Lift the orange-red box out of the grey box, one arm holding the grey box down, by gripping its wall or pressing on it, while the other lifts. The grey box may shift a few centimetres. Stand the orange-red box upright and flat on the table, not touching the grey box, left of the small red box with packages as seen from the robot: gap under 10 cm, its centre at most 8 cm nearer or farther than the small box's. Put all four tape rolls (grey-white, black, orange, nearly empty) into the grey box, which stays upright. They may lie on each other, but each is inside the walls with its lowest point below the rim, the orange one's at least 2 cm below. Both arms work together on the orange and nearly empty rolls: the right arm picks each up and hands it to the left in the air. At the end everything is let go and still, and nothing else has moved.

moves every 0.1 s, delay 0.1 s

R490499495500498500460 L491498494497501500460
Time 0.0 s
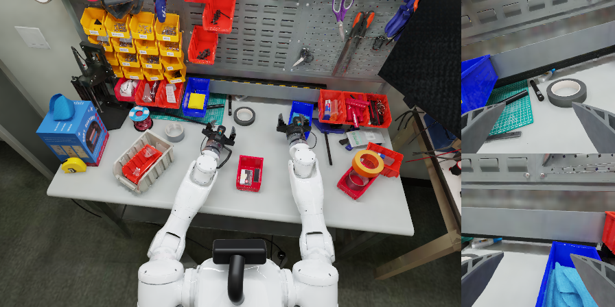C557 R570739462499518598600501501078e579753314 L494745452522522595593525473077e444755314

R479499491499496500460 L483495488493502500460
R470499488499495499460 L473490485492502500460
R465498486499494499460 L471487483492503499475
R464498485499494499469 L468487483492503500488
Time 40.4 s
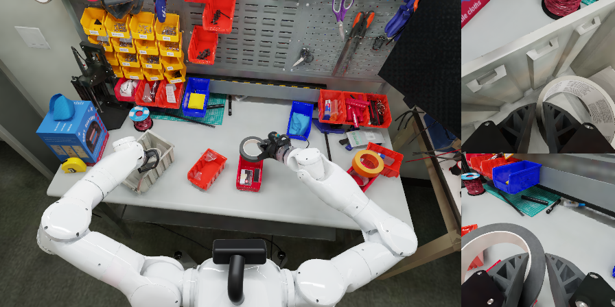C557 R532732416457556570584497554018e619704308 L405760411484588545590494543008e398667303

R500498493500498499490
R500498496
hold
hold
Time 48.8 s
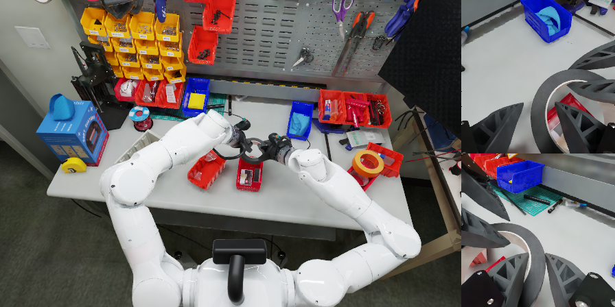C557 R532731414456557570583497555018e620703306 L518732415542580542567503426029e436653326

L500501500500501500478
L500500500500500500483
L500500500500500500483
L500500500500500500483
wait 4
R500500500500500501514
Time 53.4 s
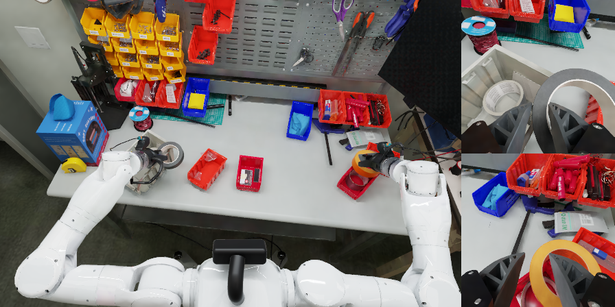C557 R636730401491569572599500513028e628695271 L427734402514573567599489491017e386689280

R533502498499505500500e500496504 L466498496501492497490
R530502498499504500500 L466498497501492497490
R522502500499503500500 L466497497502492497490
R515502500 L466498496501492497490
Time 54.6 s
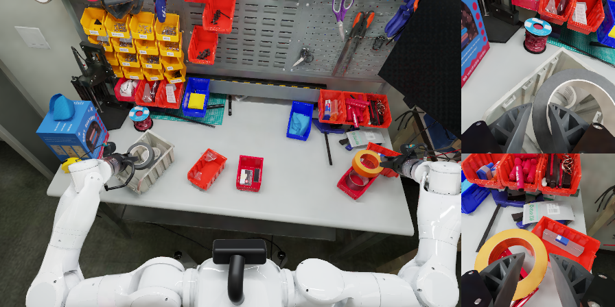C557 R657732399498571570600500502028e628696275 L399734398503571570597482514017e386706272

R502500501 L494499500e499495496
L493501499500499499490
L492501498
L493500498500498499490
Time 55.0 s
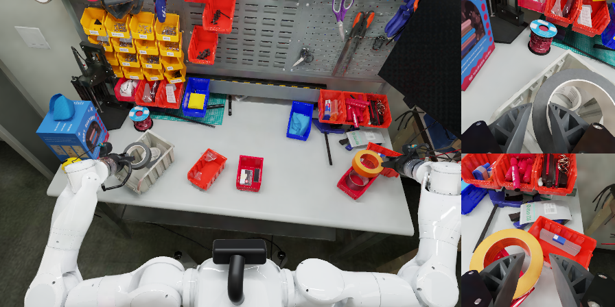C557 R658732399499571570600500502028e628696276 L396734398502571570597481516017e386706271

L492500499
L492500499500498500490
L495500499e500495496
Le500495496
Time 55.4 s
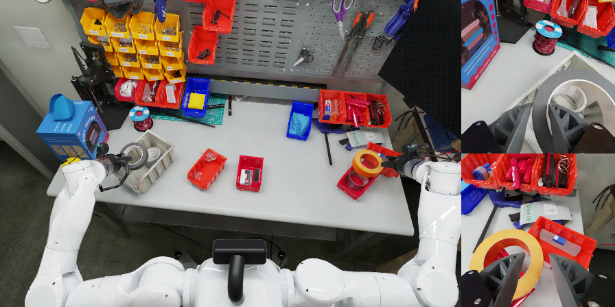C557 R658732399499571570600500502028e628696276 L393734398500571570596481519017e386706270

hold
hold
L501498501
L501498501
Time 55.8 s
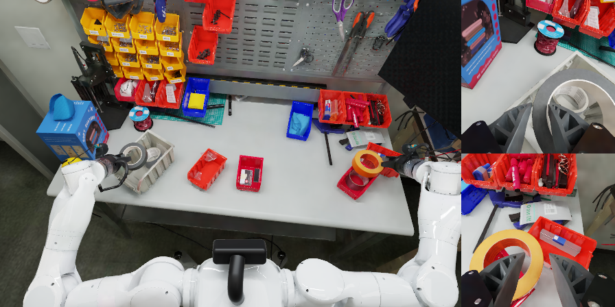C557 R658732399499571570600500502028e628696276 L393734397500571570596481519017e386705269

L501499500
hold
hold
hold
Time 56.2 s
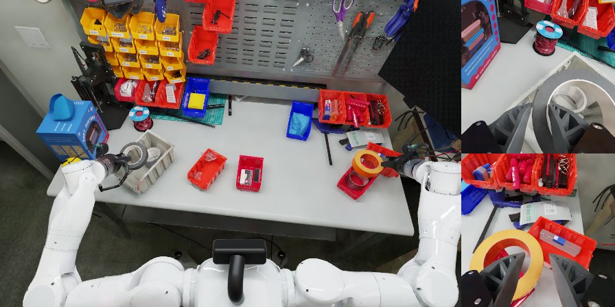C557 R658732399499571570600500502028e628696276 L393734398500571570596481519017e386705269

hold
R499509504502498500513 L499510499500499498490
R498519508505496500513 L500521498499498497490
R500525505503497500507 L500530497
R502522502501498500500 L501531498
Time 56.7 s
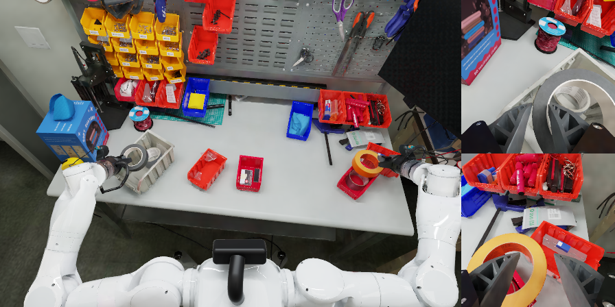C557 R657736403496567574600500506040e628696276 L393739397501571570596479521017e386706268

R501512501 L501520498
R499510501 L502514498e500495496
R499510503 L501512500e499493496
R499513504 L500516498
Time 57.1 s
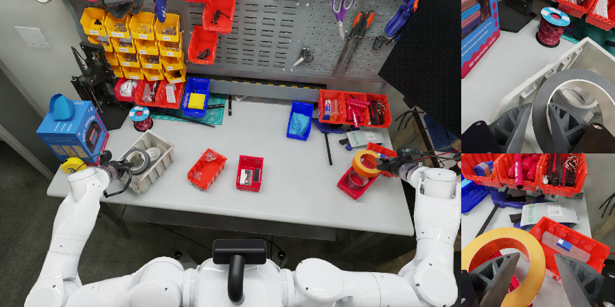C557 R658740404495566575600500507040e628696276 L393746397501571570595478521017e386707267

R499513503500499500500 L500514499
R499512503 L501512500
R499512503 L501512499
R499508502 L500509499
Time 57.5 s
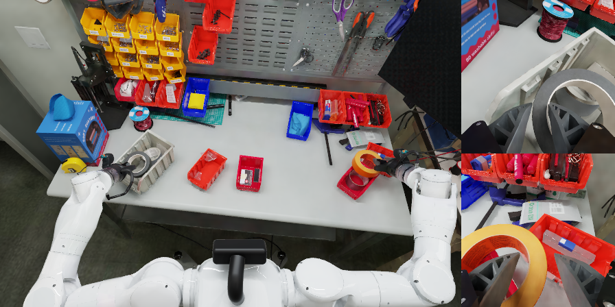C557 R658745405494566575600499508040e628697278 L393751397501572570596479521017e386706266

R500508501 L500507499
R500508502 L500507500
R499509502 L500508499e499494499
R499506501 L500508499e499494499
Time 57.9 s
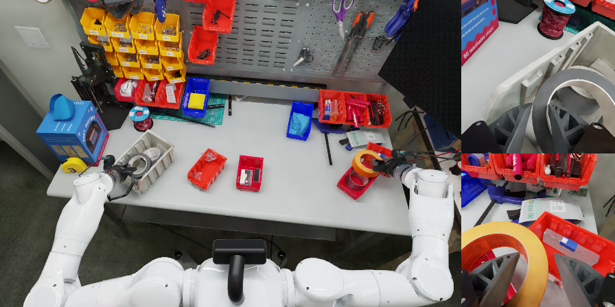C557 R658747407494566575600499508040e628698279 L393753397501572570595479521017e386706266

R500503500 L500509499
L501507500
L500504500
hold
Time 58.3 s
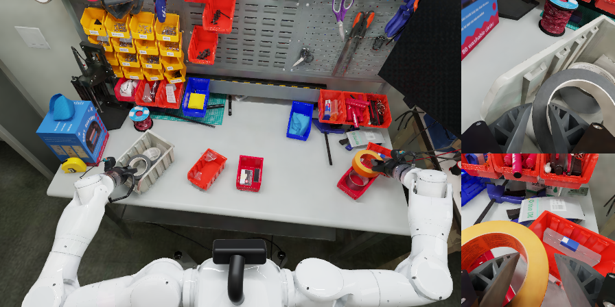C557 R658748407494566575600500508040e628698279 L393756397501572570595479521017e386705265

hold
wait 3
R500501499500500500460 L500501500500500499514
R500501499500500500460 L500500500500500499511
R500500500500500500475 L500500500500500500508
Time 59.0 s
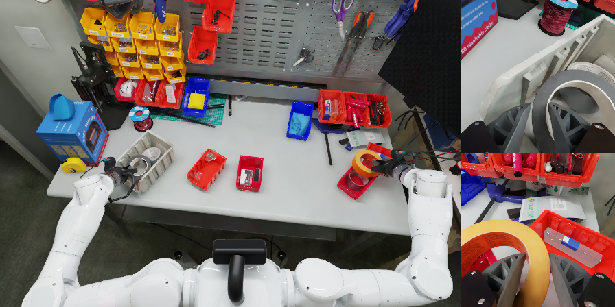C557 R657748407494566575600500508025e628698279 L393756397501572570595478521023e386705265

R500500500500500500476
R500500500500500500476
hold
R498488500 L500489499
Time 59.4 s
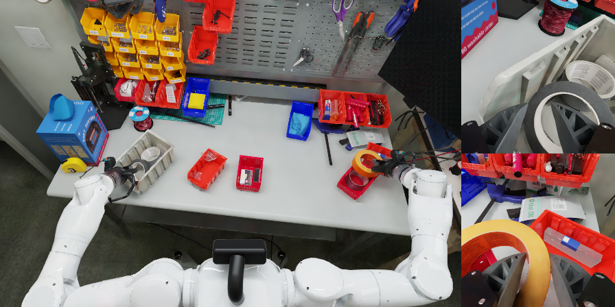C557 R657748407494566575600500508025e628698279 L393756397501572570595478521027e386705265

R497477500 L500478498
R489474502502499500490 L500466500
R482478504503497500490 L500462499
R478484503501497500490 L500461500
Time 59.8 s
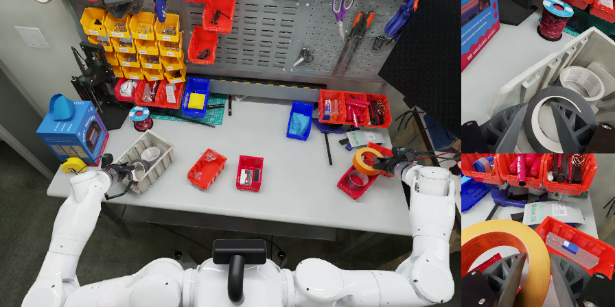C557 R655743406494567574600500509025e628697278 L393747396501573569595478521027e386704266

R473487503501497500490 L506462501501502500500
R468490504502496499490 L512464502501503501500
R476494503502496499490 L509475503e499489505
R475496502501496500490 L519486504501504502500e499489504
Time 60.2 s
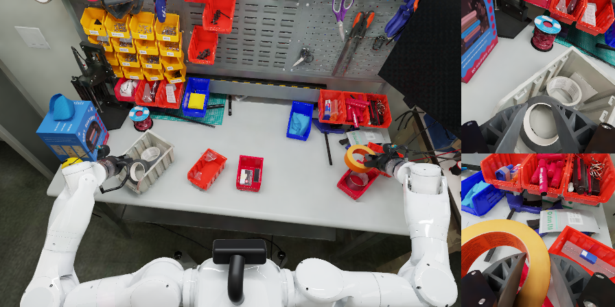C557 R644739408491566575599499513025e628696276 L396733396502572569596479519027e385702268

R471496502501496500490 L529496503499507502500
R462495503501495499490 L536497504500509502500
R463495502501495499490 L535496504500509502500
R462494502501495500490 L535497504500508502500
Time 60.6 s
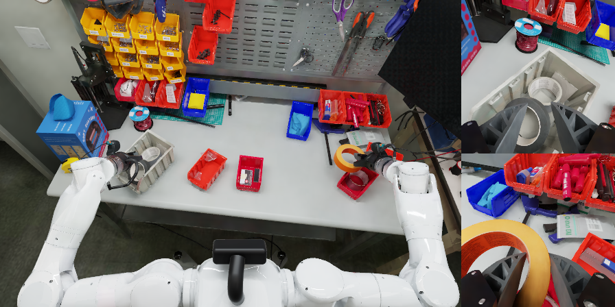C557 R632738408487565574598498519025e628696274 L407730397507572569598481509027e385699271

R464494502501495499490 L536498504500508502500
R463494503501495499490 L535498504500509503500
R463494503502495500490 L536498504499509503500
R461493504502494500490 L535498505499508502500
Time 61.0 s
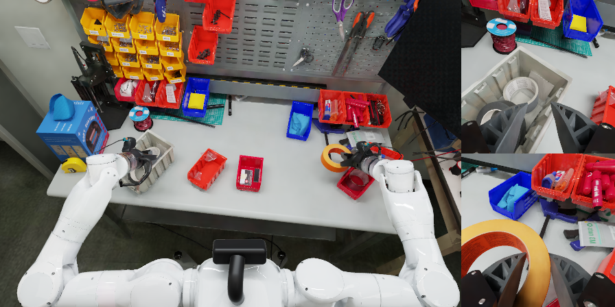C557 R618738409483565574597497525025e628696274 L421729399513572568599485498027e385695276

R461493504502495499490 L535498505500508502500
R461492504502495499490 L535499504500509502500
R460492503502494500490 L536499504500509502500
R461492504502495500490 L535498504500508503500
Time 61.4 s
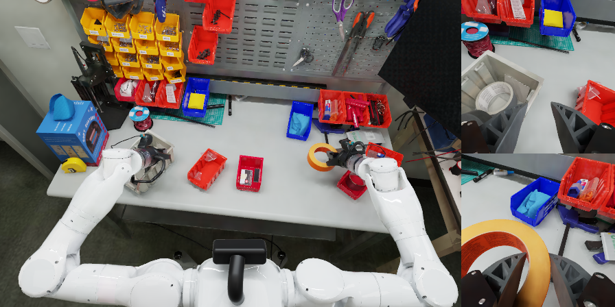C557 R603736410479565573595495531025e628696276 L435728401518573566598488486027e386691283

R462493504501495500490 L536498504500508503500
R461492503501494500490 L536498504500508502500
R462492504502495499490 L535498504499509502500
R462492504502495499490 L535497504499509502500
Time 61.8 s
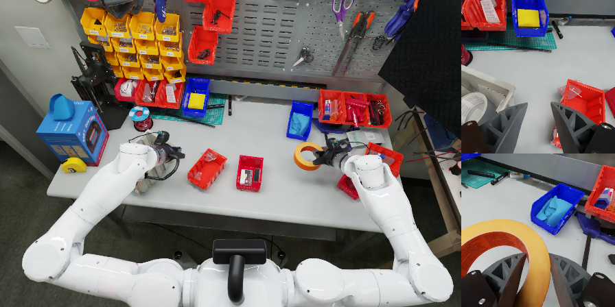C557 R588735411475565572593495537025e627698280 L450727403523574564596492475027e388686291

R461492503502495500490 L534497505500508502500e508492522
R462492503502495500490 L535497505500508502500e509493522
R462493503502495500490 L535498504500508502500
R461492503502495500490 L535498504500508502500
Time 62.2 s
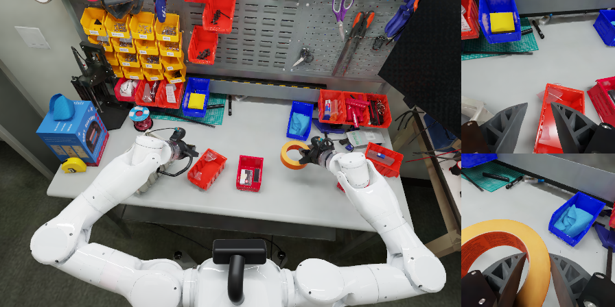C557 R573734412471564571590493543025e627700286 L464726405528575560593494463027e392682300

R462492503501495500490 L534497505500508503500
R462492503501494500490 L534497505500509503500
R463491503502495499490 L535497505500509502500
R462492503502495499490 L534497505500508502500
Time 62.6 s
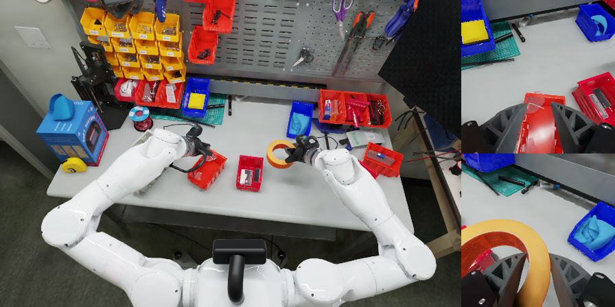C557 R559733413467564569587492549025e625703294 L478725407533576557588498452027e397677309

R461492502502495500490 L534497505500508502500e520482518
R466492502502496500490 L535497504500508502500e522480517
R470493502502496500490 L532496506500507503500
R478493502501497501490 L533496506500508503500
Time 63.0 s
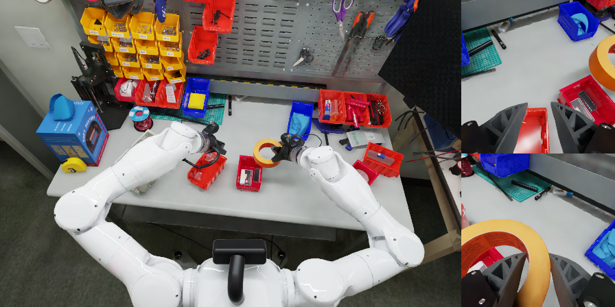C557 R545732413463563568584490554025e622705302 L492724408537577552582500442027e405671317

R484495501501497501490 L534497505500508503500
R493496502e499491503 L521499503500505501500
R493496502e499489504 L516499502500504500500e513486503
R492497502500499499490 L517499503500504501500e517482503
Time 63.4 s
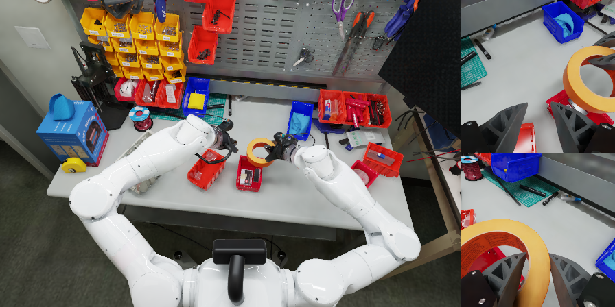C557 R539731414461562567582490557025e620705306 L504723410540578549576502435027e413668323

R488496502 L515497504501504502500
R487496502 L512497503501503501500
R487496502501499500490 L510499502500502501500
R487496502501498500490e498490505 L512499501500502501500e514486501
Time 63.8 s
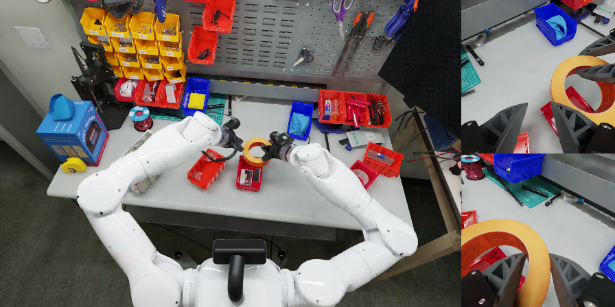C557 R535731414460563567581490558025e619703309 L509722411541578547572504431027e418664324

R493497502e500487502 L507499501e512484497
R499497502 L504498502500501501500
R500497501 L505498502500502501500
R500497501 L507499502
